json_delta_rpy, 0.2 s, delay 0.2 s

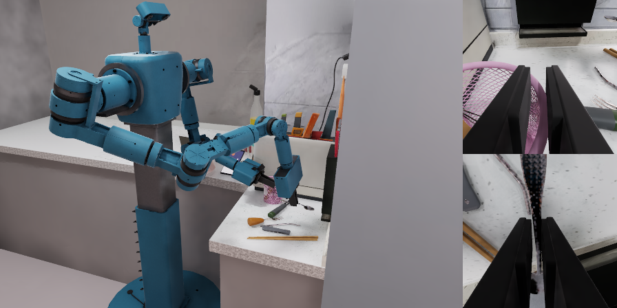R 578 -17 102, 18 21 -96, 15 96 23, 6. L 469 120 96, 95 -10 -29, -10 -99 1, 9. Camera 746 -1150 695, -32 88 -34, 94 34 0

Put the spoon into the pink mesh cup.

{"right": {"position": {"x": -6.5, "y": 20.8, "z": 16.8}, "rotation": {"roll": 8.2, "pitch": 9.3, "yaw": -12.1}, "grip": 0.01}, "left": {"grip": 0.08}}
